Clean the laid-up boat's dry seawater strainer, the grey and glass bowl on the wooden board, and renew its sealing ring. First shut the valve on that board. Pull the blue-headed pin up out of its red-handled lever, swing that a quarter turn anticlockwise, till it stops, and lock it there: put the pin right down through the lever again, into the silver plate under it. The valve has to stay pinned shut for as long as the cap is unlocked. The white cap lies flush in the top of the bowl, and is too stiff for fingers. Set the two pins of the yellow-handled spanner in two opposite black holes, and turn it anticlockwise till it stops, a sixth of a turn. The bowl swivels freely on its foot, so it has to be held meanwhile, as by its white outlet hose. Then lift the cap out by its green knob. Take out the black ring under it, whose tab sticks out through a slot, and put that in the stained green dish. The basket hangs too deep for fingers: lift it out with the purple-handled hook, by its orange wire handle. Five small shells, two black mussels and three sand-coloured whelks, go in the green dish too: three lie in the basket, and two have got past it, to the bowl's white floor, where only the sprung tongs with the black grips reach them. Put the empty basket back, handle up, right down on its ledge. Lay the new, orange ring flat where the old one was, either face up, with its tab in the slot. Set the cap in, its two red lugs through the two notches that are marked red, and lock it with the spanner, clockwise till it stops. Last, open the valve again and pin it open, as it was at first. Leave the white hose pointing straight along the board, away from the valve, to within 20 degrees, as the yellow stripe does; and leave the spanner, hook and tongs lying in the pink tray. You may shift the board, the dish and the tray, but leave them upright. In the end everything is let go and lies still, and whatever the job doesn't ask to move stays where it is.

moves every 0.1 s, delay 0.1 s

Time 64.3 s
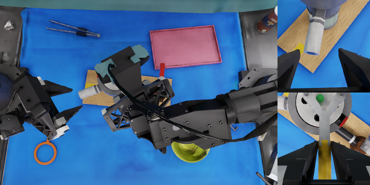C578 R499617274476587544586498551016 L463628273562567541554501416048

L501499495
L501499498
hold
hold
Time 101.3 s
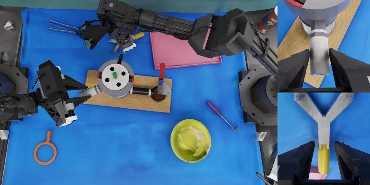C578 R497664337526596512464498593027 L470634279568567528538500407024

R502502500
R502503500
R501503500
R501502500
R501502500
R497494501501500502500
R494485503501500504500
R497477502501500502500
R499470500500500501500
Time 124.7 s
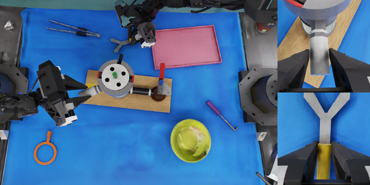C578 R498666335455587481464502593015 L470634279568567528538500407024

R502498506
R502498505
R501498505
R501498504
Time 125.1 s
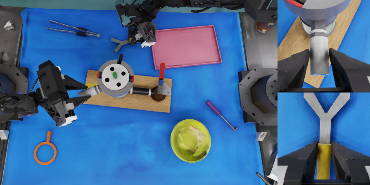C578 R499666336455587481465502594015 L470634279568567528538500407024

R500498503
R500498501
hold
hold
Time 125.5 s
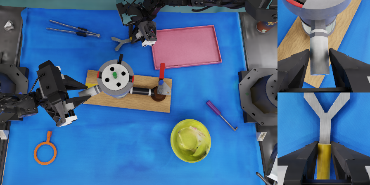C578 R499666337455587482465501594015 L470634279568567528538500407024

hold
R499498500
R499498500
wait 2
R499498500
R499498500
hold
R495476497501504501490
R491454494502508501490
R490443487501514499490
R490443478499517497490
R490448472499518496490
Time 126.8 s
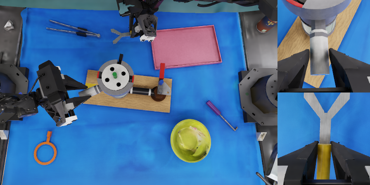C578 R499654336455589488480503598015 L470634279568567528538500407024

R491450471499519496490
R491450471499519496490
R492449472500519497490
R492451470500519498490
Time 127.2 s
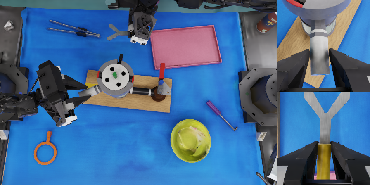C578 R498639328461592497508507599015 L470634279568567528538500407024

R492452468501520498490
R491455463501520499490
R492459458501519499490
R493467457501518499490
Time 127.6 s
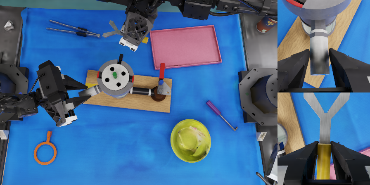C578 R497626318467594507537506593015 L470634279568567528538500407024

R494472457501517499490
R495479466501513500490
R495481465502513501490
R494483463502515501490
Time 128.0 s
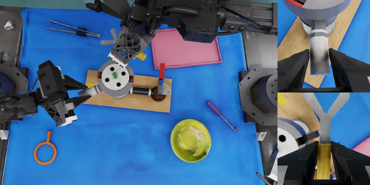C578 R497619305473595514557504582015 L470634279568567528538500407024

R494485466502512502490
R493487462502512502490
R493489461502515501490
R494492467502512501490
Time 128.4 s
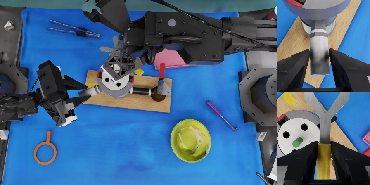C578 R496613295475595520572504569015 L470634279568567528538500407024

R496498464503512499490
R498500465503513498490
R498501467503512498490
R497506471503508499490
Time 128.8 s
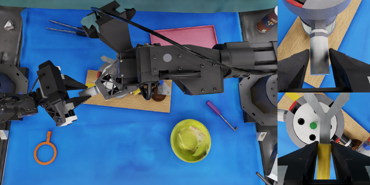C578 R496611284481594526584502555015 L470634279568567528538500407024

R496511478503506500490
R495512484503504501490
R495512487502503501490
R495511488502502500490
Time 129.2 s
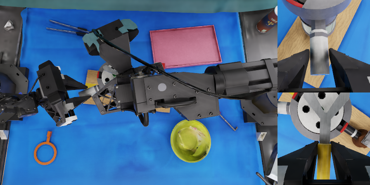C578 R496613278483594530588501547015 L470634279568567528538500407024

R496512488
R496512488502501500490
R496510489
R496511489502501500490
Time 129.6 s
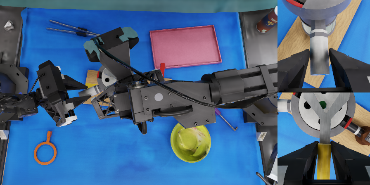C578 R496615276483594531590501544015 L470634279568567528538500407024

R497510491
R497508492
R497507494
R498507495
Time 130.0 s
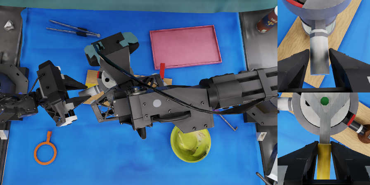C578 R496616274484594531590502543015 L470634279568567528538500407024

R498506495
R498506495
R498504495
R498502496
hold
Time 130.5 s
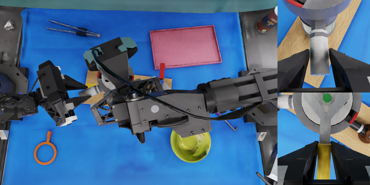C578 R495618273484593532590500544015 L470634279568567528538500407024

hold
hold
hold
hold
hold
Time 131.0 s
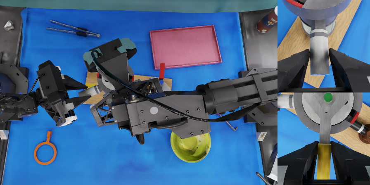C578 R495618273484593532590500544015 L470634279568567528538500407024

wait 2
R502506500500501499490
R503510498500502498490
R503510499
R503508499
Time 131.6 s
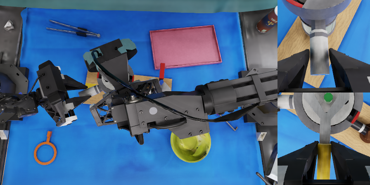C578 R495618273484593532591501543015 L470634279568567528538500407024

R503505499
R503505499
R503505500
R503505500
R502507500
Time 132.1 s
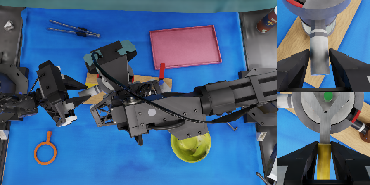C578 R495619273485593533591500542015 L470634279568567528538500407024

R501509500
R500510499
R500511499
R500508499
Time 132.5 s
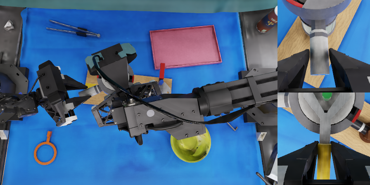C578 R495622273486593533591499542015 L470634279568567528538500407024

R500504500
R501503500
R501502500
R504503503498493498490
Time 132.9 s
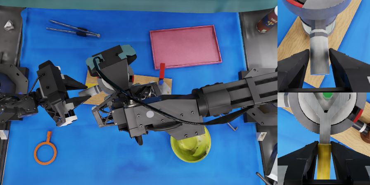C578 R495623272485593533591499542015 L470634279568567528538500407024

R507503505496487498490
R509499507495484498490
R509497506494482498490
R509498507495481498490
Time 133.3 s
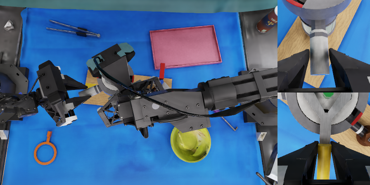C578 R497625273484595527583498555015 L470634279568567528538500407024

R509497508496481498490
R509498509497481499490
R508497510498482500490
R508497510498482500490
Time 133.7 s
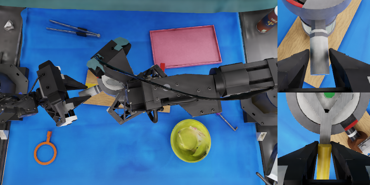C578 R500625275482596519568498573015 L470634279568567528538500407024

R507498510498482499490
R507498511498481499490
R506497511498481500490
R506497511498481500490
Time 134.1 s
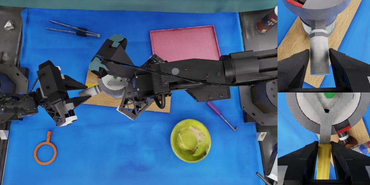C578 R503625278480597513549498587015 L470634279568567528538500407024

R505498511498482500490
R504497512498482500490
R504497512498482500490
R503497512498482499490
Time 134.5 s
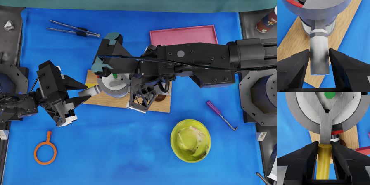C578 R505625281479598507527499596015 L470634279568567528538500407024

R502498511498482499490
R501498509499488500490
R501497508499490500490
R501497508499488500490
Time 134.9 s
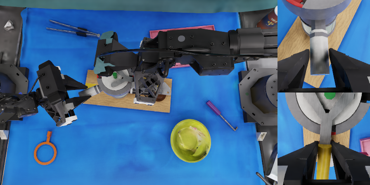C578 R506625284480598502509500600015 L470634279568567528538500407024

R500497508499488500490
R499497509499488500490
R499498510499487500490
R499497509499488500490
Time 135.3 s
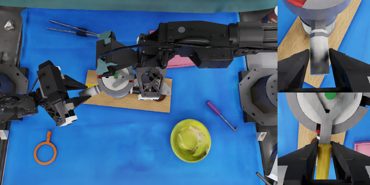C578 R506625286481598498495501600016 L470634279568567528538500407024

R498498509500492500490
R498498509500496500490
R498497509
R498498509
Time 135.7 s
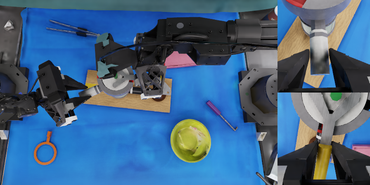C578 R506625286482598496487502599016 L470634279568567528538500407024

R498497509
R498497508
R499498508
R499497507
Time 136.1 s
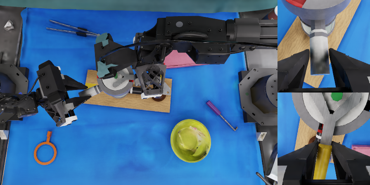C578 R506625286482598495485502599017 L470634279568567528538500407024

R499498506
R499499505
R500498504
R500498504
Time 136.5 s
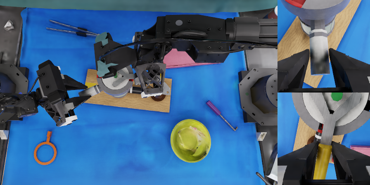C578 R506625287482598495484502599017 L470634279568568528538500408024

R500498504
R500498504
R499498503
R500499502
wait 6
R500499497500504500490
R500499494500508500490
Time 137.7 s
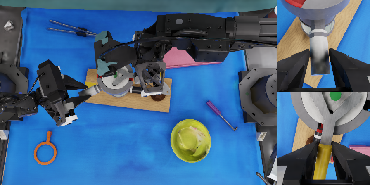C578 R506625288482598495485502599016 L470634279568567528538500408024

R500499493500510500490
R500499490501509500490
R500499490501505500490
R500499490
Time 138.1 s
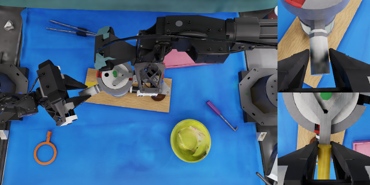C578 R506625288482598498499502600015 L470634279568567528538500408024

R500499490
R500499490
R496488489500499503490
R492477491500499505490
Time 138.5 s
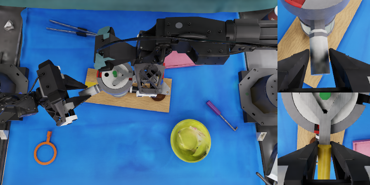C578 R506625288482598499500501600015 L470634279568567528538500408024

R494468492500498504490 L500500500500500500524
R498465491499498502490 L500500500500500500524
R502476490499498500490 L499501500499499500520
R506490487498498497490
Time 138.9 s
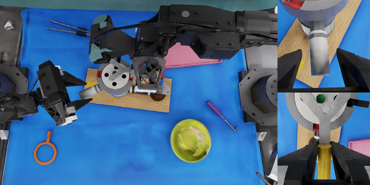C578 R504616289479598501501499600015 L470634279569567528537502407045

R494494496498497499490 L497496497497498499500
R481493505498496501490 L495491495497499497500
R472495513498496501490 L494487492497500496500
R478501509498497500490 L494490494498500497500
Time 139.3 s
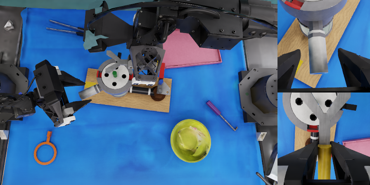C578 R501611294478597501501499600015 L469632278570566527537499407047

R479506510498496498490 L491493495
R478509512497495496490 L488492496
R478510514497494495490 L487492496
R488517517497495495490 L493486499498498504500
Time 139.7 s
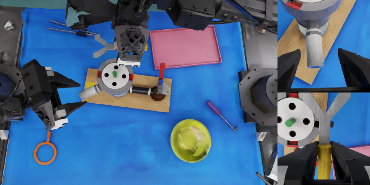C578 R494610303478598501500499600015 L467628276572565527537497407047

R498522518497495495490 L500480502496497506500
R502525517496494495490 L505474503494496506500
R509527514496495496490 L512477507492494507500
R514530510497495498490 L516481508491493509500
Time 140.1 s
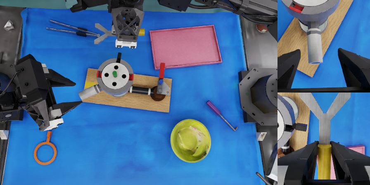C578 R494615315482598500498500600015 L466622276566571525538497408047

R518532507497495498490 L519485510491493510500
R520526505497494500490 L521487509491493511492
R522523506497495501490 L522488509491493511492
R523524505497495501490 L522488508491493511495
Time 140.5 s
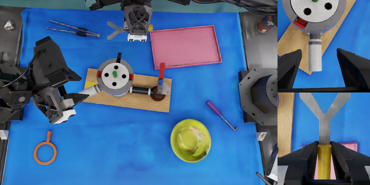C578 R501626324485599499495500600015 L472617279554581522544495410042

R523525506497495501490 L522487509492492510494
R523526506497495501490 L522488509492492510494
R522525505497496501490 L522488510492493510500
R524525504497496501490 L521489510493493512500
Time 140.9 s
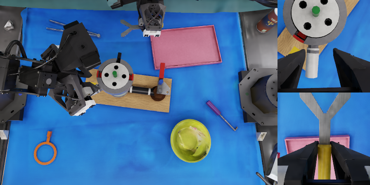C578 R510635332484599498492501600015 L478614281541589518551494414034

R525526501497496500490 L521489511493492512500
R525526501497496501490 L519489510493492512500
R528524492497496501490 L519494511494493512500
R531522483497496501490 L519498511495493512500
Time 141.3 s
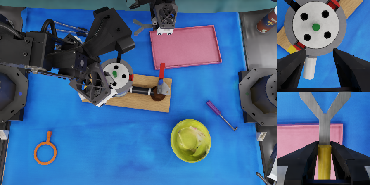C578 R520643338483599497490501600015 L485612284524596514558497419034

R531520477497496501490 L519501511495494511500
R530517469497495500490 L512499508496496506500
R529514464497496500490 L506497505498497501500
R529513460497496500490 L503495502
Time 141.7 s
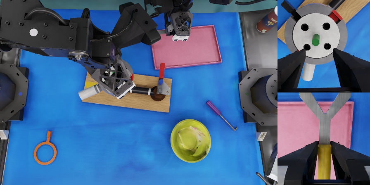C578 R532648334482598497488501599015 L489613287511599511562502422034

R518510467497496500490 L503494501
R516516469497496500490 L502495501
R516520469496496499490 L502495501
R516522468496496499490 L501495501
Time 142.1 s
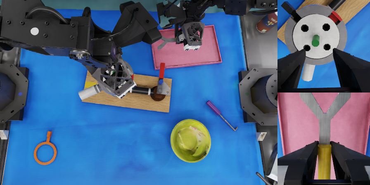C578 R540651329481598497487500599015 L490613287511599511563502422034

R514520469497496499490 L501496502
R510516472497496499490 L501497501
R504516477497496500490 L500498501
R499516481497496500490
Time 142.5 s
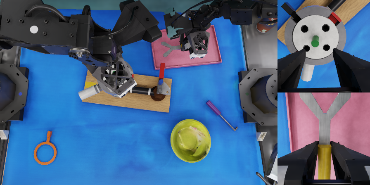C578 R545656324481598497486500599015 L490612287512599511563501423034

R497517483498497500490
R499518483497497499490
R499520482497497499490
R499521482496497498490
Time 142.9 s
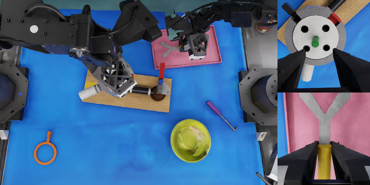C578 R544657325477597499486498599015 L490612287512599511563501423034

R499521482497497498490
R500518482496496498490
R501515482496496498490
R502513482496497497490
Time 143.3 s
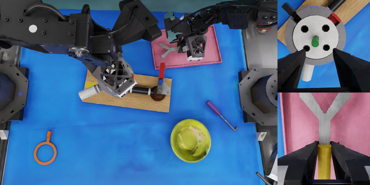C578 R543660325476597500485497599015 L490612287512599511563500423034

R502513481496498497490
R503513482496498497490
R503513481495497496490
R501509485496498497490
